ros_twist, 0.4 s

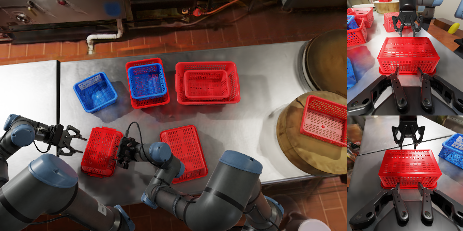R 407 230 52, 14 68 -72, 98 -21 -1, 56. L 445 391 50, -17 -75 -63, -98 22 0, 56. Camera 161 25 1255, 34 -5 -94, -2 -100 4

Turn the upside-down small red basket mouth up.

right_twist: {linear: {x: 0.003, y: 0.017, z: -0.006}, angular: {x: 0.00, y: 0.00, z: 0.00}}
right_gripper: {position: 0.056}
left_twist: {linear: {x: -0.005, y: -0.015, z: -0.009}, angular: {x: 0.00, y: 0.00, z: 0.00}}
left_gripper: {position: 0.056}
